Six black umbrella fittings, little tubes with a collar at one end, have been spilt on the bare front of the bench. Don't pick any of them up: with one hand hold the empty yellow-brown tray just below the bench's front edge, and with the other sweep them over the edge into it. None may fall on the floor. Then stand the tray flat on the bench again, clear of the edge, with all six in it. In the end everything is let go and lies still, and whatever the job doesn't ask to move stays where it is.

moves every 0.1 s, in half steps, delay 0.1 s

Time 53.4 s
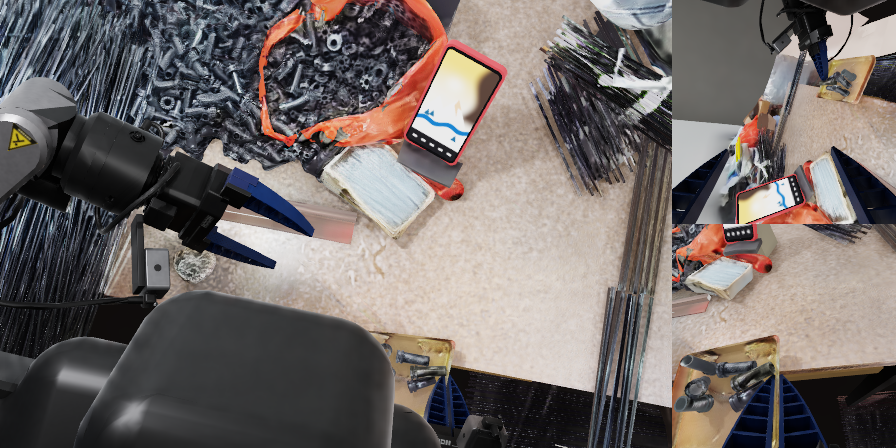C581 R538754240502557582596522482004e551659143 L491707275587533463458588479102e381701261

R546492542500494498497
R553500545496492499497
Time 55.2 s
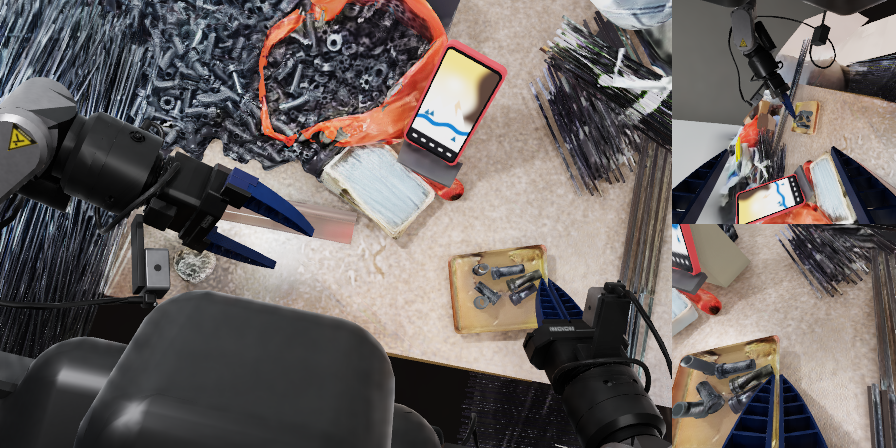C581 R570755269485564575598521501004e569680156 L491707275587533463458588479102e381701261

R507512505
R505512505
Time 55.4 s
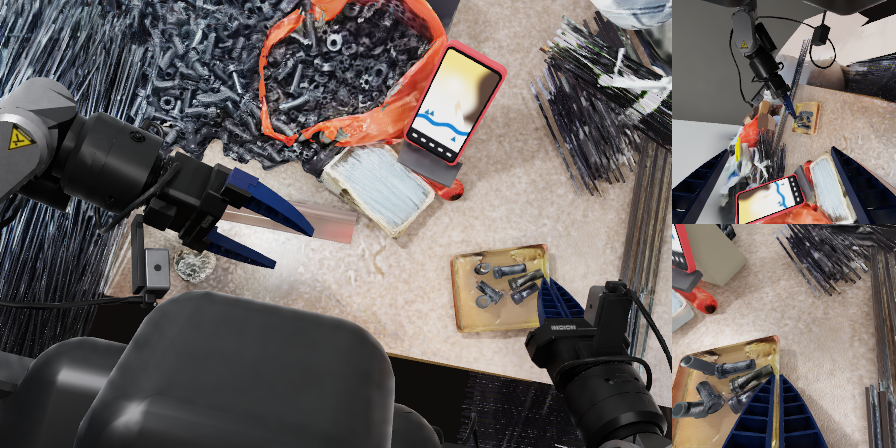C581 R570756269485565575598521502004e569681157 L491707275587533463458588479102e381701261

R505512503
R505508503
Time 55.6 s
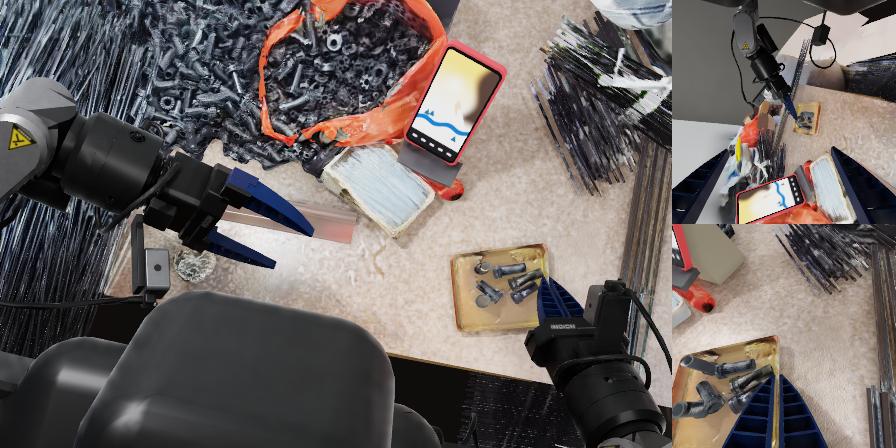C581 R571757269485564575598521502004e570682157 L491707275587533463458588479102e381701261

R504506501
R504504501
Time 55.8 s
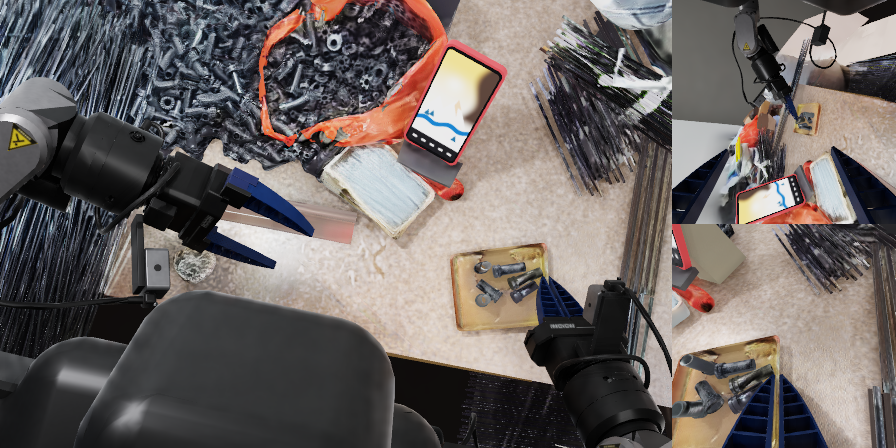C581 R571757270485564575598521502004e570682157 L491707275587533463458588479102e381701261

R504504501
R504504501
R504502499
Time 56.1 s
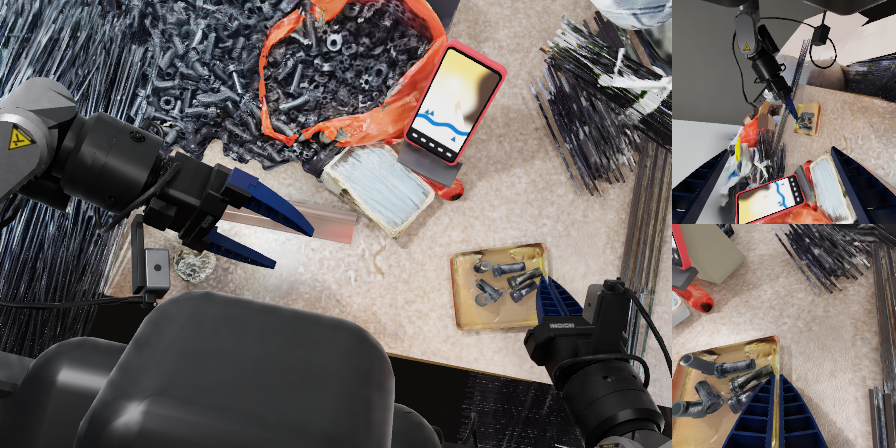C581 R571758270485564575598521502004e570682157 L491707275587533463458588479102e381701261

R504502499
hold
hold
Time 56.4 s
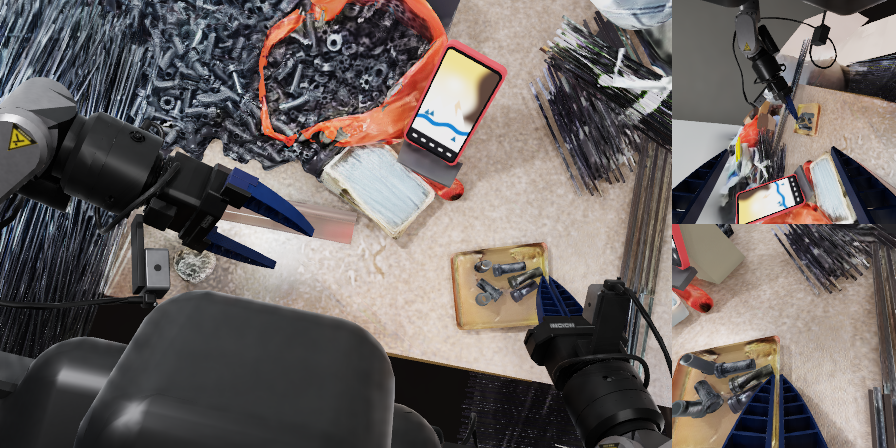C581 R571758270485564575598521501004e570682157 L491707275587533463458588479102e381701261

R502500500500498500514
R502500500500498500507
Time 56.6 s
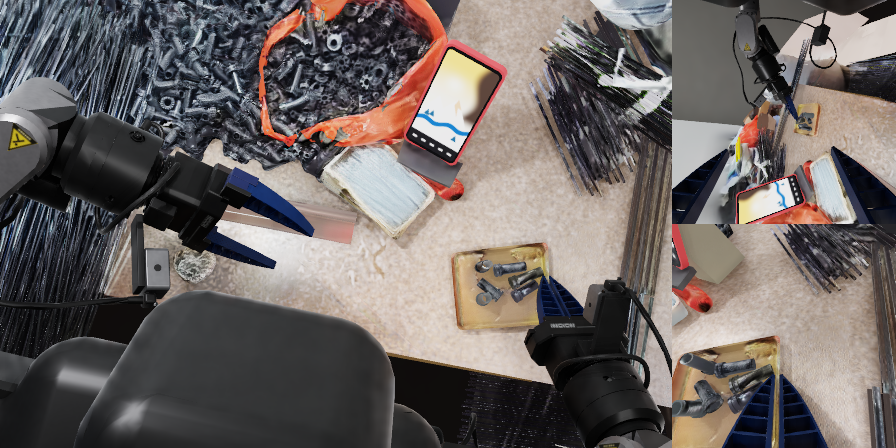C581 R571758270485564575598520502005e570682157 L491707275587533463458588479102e381701261

hold
hold
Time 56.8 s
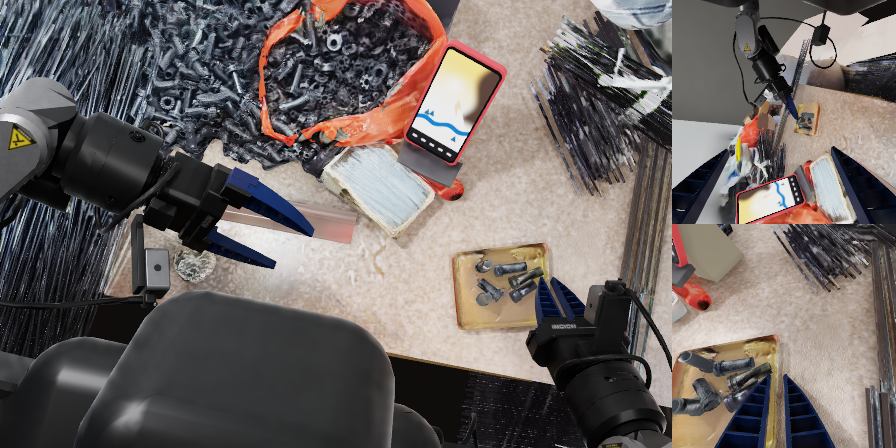C581 R571758269485564575598520502012e570682158 L491707275587533463458588479102e381701261

hold
hold
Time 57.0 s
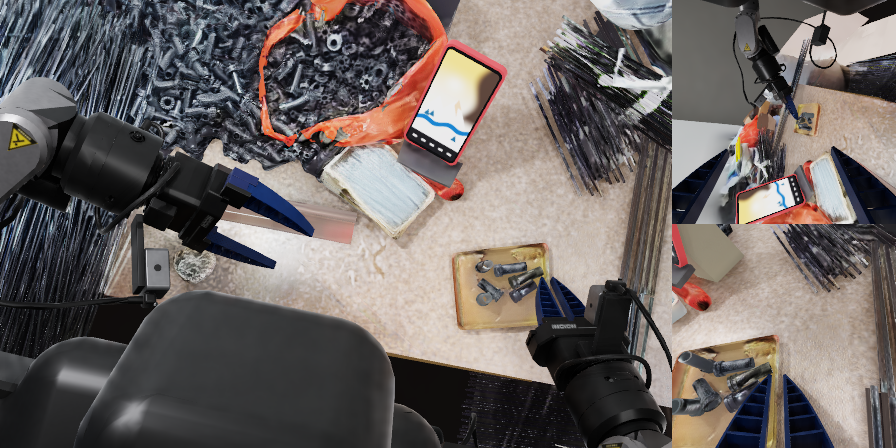C581 R571758270485564575598520502011e570682158 L491707275587533463458588479102e381701261

hold
hold
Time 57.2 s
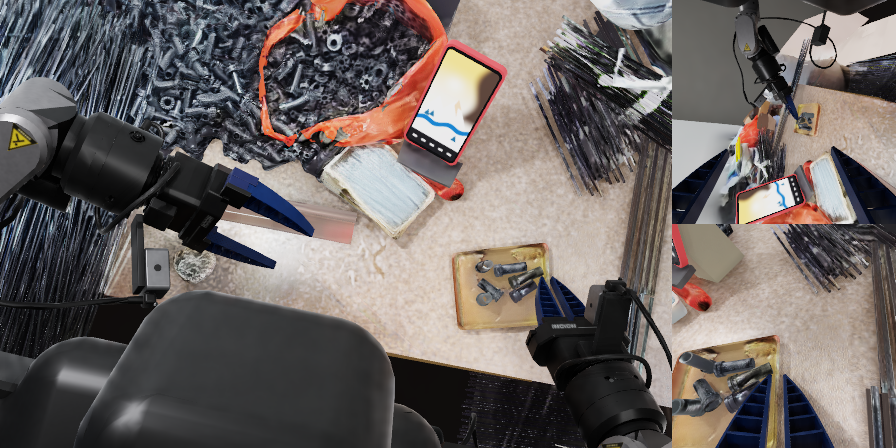C581 R571758270485564575598521502011e570682158 L491707275587533463458588479102e381701261

hold
R499488494
R501476490
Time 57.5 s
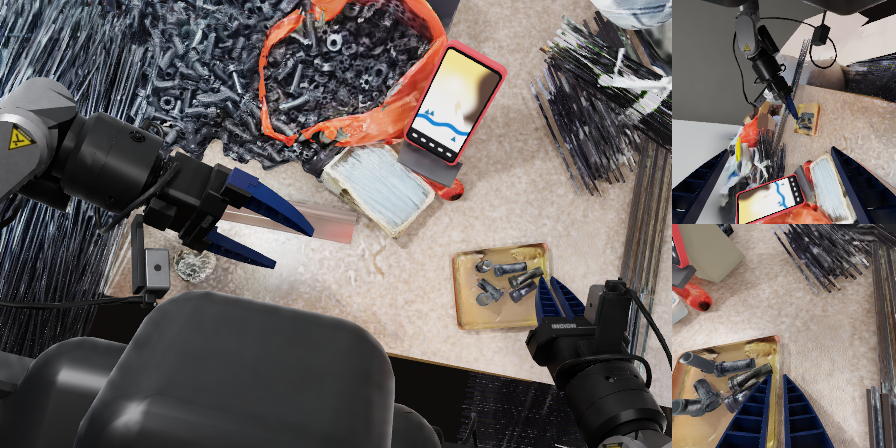C581 R571758270485564575598521502011e570682157 L491707275587533463458588479102e381701261

R505462477500500500507
R506454471498500500507
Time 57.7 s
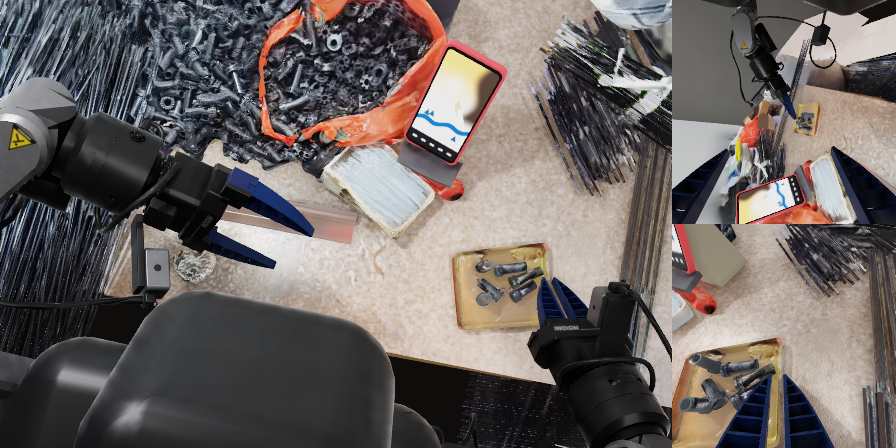C581 R571754269485564576598521502012e570679156 L491707275587533463458588479102e381701261

R510440458498500498516
R509428450498500498513
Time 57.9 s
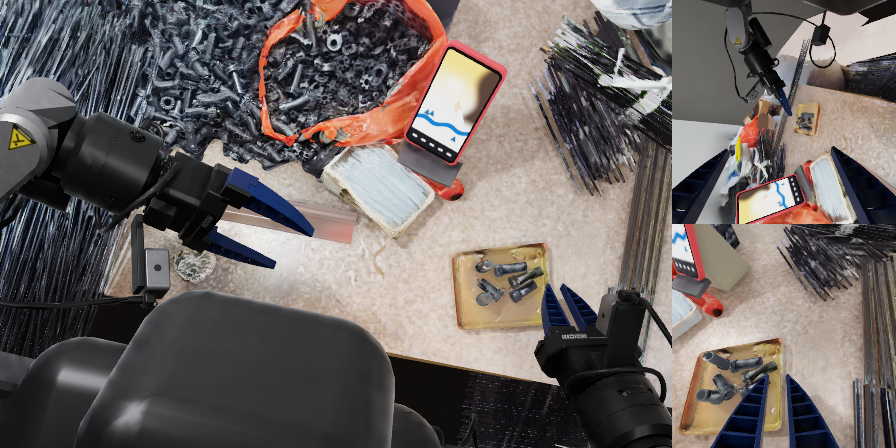C581 R572749266484564576598521502019e570673154 L491707275587533463458588479102e381701261

R510438452498502498514
R509450460498502498508
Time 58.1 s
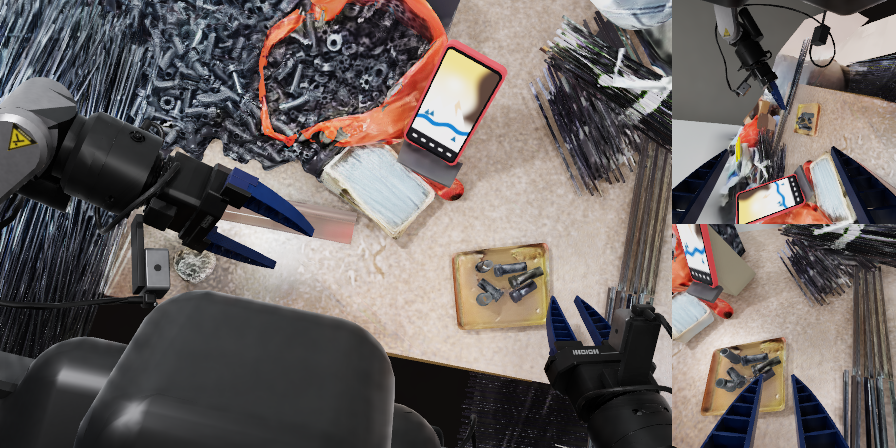C581 R573741261484564575598521502030e567666150 L491707275587533463458588479102e381701261

R507474477
R505494489
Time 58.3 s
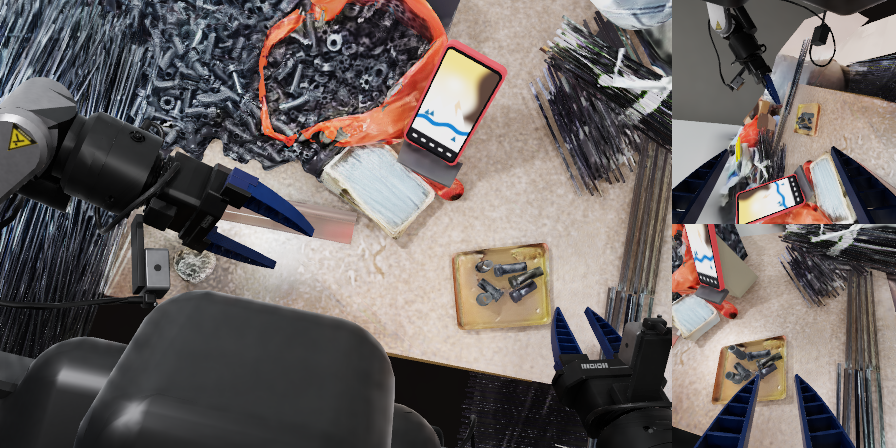C581 R573737258485564575598521502035e564663148 L491707275587533463458588479102e381701261

R499502496
hold
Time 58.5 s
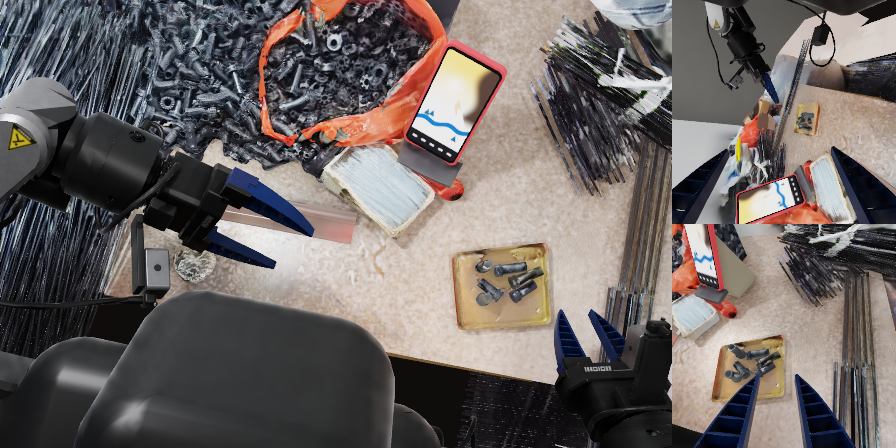C581 R574737258485564575598520502035e564662148 L491707275587533463458588479102e381701261

hold
hold
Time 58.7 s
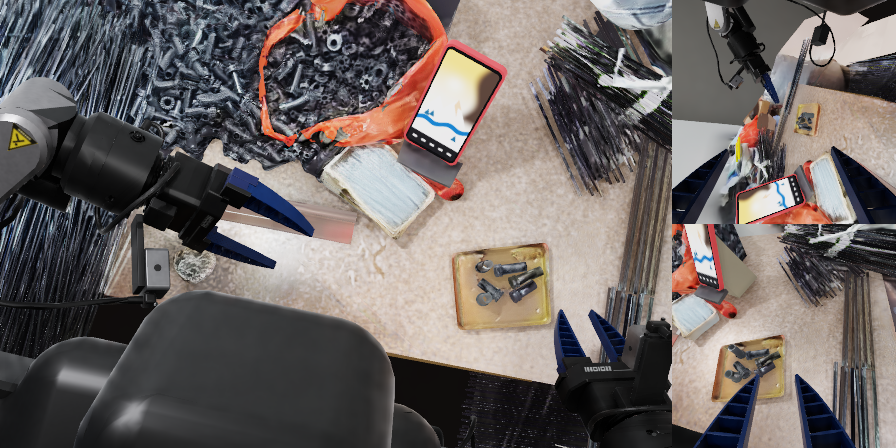C581 R574737258485564575598520502035e564662148 L491707275587533463458588479102e381701261

hold
hold
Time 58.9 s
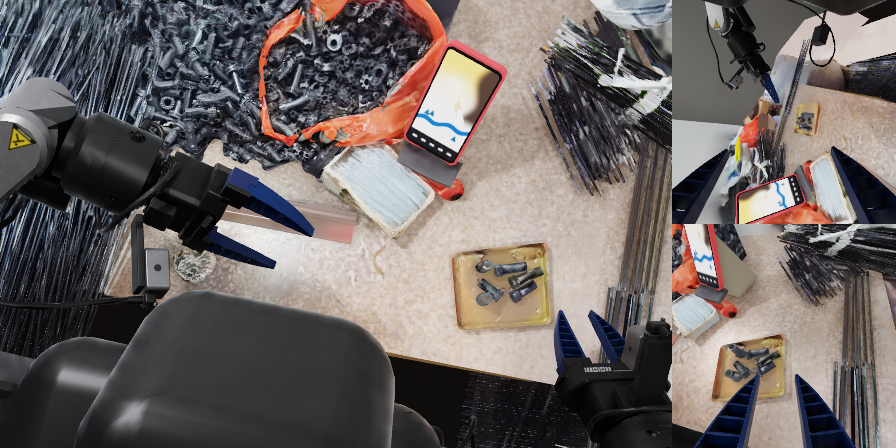C581 R574737258485564575598520502035e564662148 L491707275587533463458588479102e381701261

hold
hold
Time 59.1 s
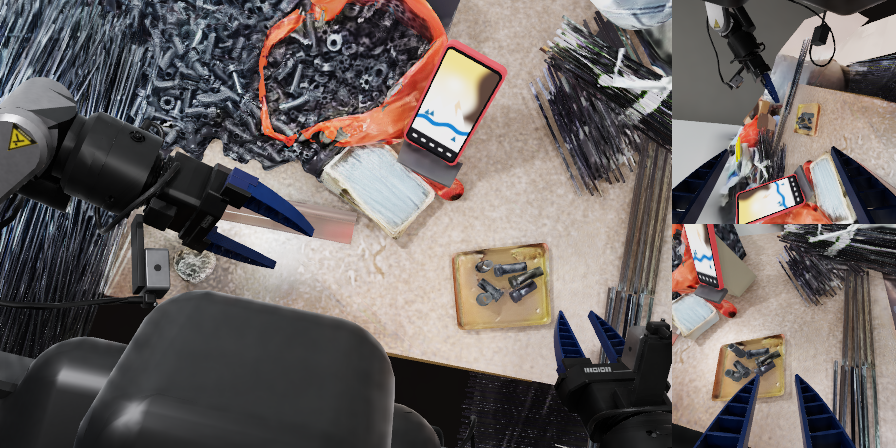C581 R574737258485564575598520501035e563662148 L491707275587533463458588479102e381701261

hold
hold
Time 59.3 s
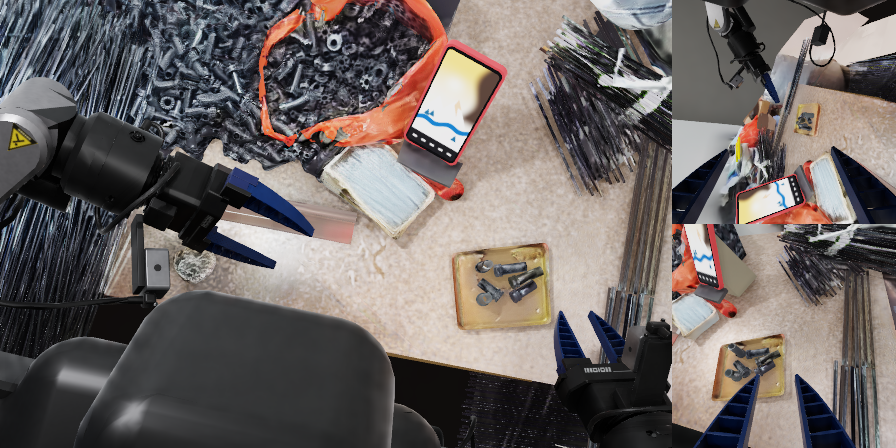C581 R574737258485564575598520501035e563662148 L491707275587533463458588479102e381701261

hold
hold
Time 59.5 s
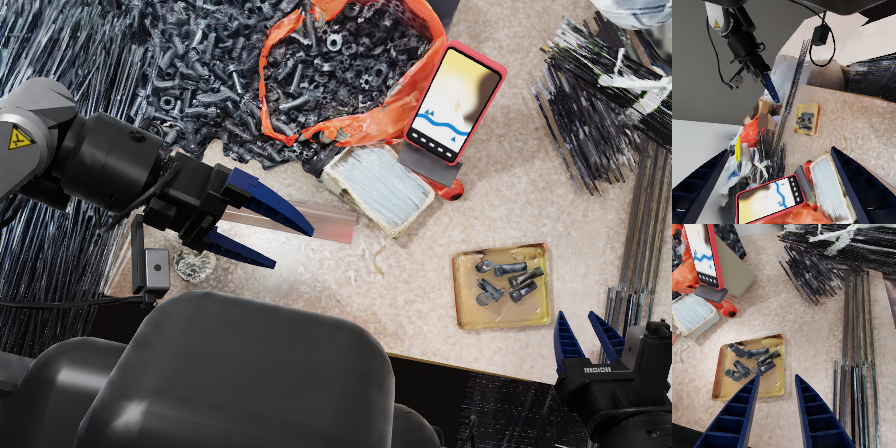C581 R574737258485564575598520501035e563662148 L491707275587533463458588479102e381701261

hold
hold
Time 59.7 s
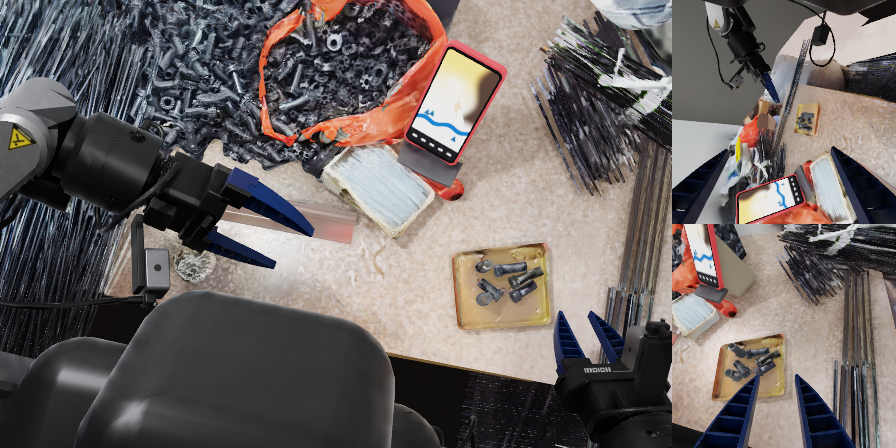C581 R574737257485564575598520501035e563662148 L491707275587533463458588479102e381701261

done
